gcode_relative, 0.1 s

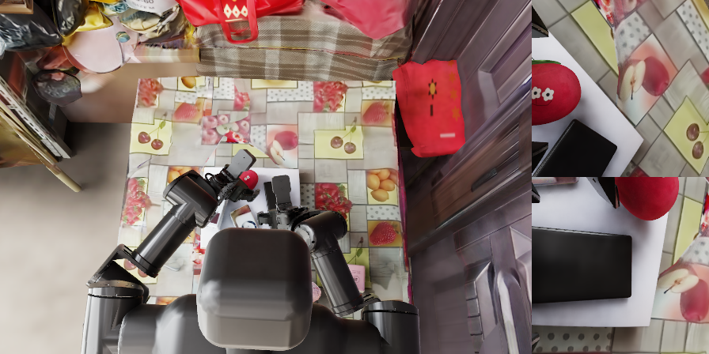R 363 -47 58, 42 9 -90, 21 -98 0, 107. L 446 65 76, 44 -37 -82, -65 -76 -1, 93. Camera 24 -21 1380, 32 2 -95, 7 -100 0

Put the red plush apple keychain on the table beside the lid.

T2 G91 G1 X1.4 Y-0.2 Z-2.0 A0.1 B-0.1 C0.0 S92.7
